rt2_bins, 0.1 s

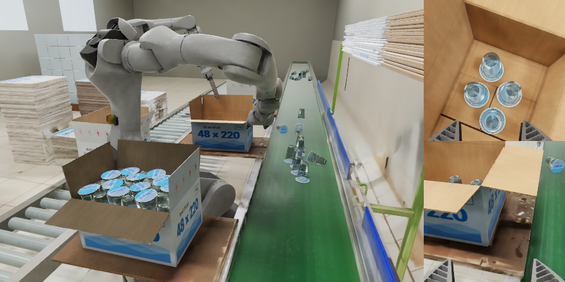R 540 -131 254, 49 65 -57, 80 -61 -1, 69. L 597 242 330, 30 -19 -94, -51 -86 1, 52. Camera -375 -1036 646, 56 76 -34, 81 -59 0

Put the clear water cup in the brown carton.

1 128 128 128 128 128 128 107 128 128 128 128 128 128 141
